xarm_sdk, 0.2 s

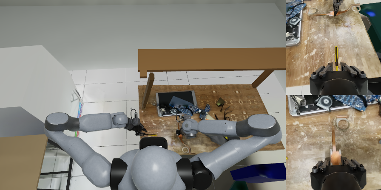R 299 -239 37, 16 -1 -99, -5 -100 0, 33. L 313 9 38, -3 -56 -83, -100 6 0, 24. Camera -80 31 1254, 51 0 -86, -1 -100 -1
right.set_servo_cartesian([299.0, -239.5, 37.4, 179.9, -9.3, -2.8])
right.set_gripper_position(316)
left.set_servo_cartesian([312.8, 8.6, 37.8, 179.9, -34.3, -93.3])
left.set_gripper_position(225)

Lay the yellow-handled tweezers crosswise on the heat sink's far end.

right.set_servo_cartesian([298.9, -239.6, 33.6, 180.0, -9.2, -2.8])
right.set_gripper_position(0)
left.set_servo_cartesian([313.2, 7.3, 34.3, 180.0, -34.3, -93.4])
left.set_gripper_position(232)
